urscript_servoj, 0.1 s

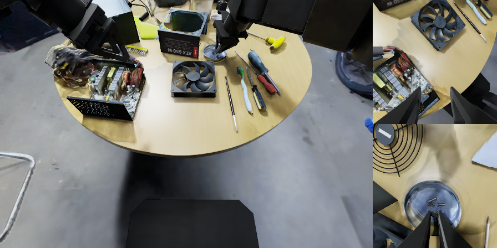R joints -79 16 97 -50 -103 -11 59, 740 -88 27, 16 27 -95, 34 -92 -20, 11. L joints 77 -56 -73 114 97 13 -69, 522 169 178, 17 -45 -88, -68 -69 23, 39. Torso joints 120. Base. Camera 219 25 407, 50 0 -87, 0 -100 0
servoj([-1.3839, 0.2797, 1.6868, -0.8696, -1.8037, -0.1876, 1.0264]) # right
rq_move(227) # right
servoj([1.3353, -0.9753, -1.2782, 1.9851, 1.6936, 0.2308, -1.2113]) # left
rq_move(155) # left
set_torso([0.120])
set_base([0.000, 0.000, 0.0000])

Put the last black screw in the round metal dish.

servoj([-1.3841, 0.2797, 1.6868, -0.8696, -1.8013, -0.1876, 1.0239]) # right
rq_move(193) # right
rq_move(152) # left
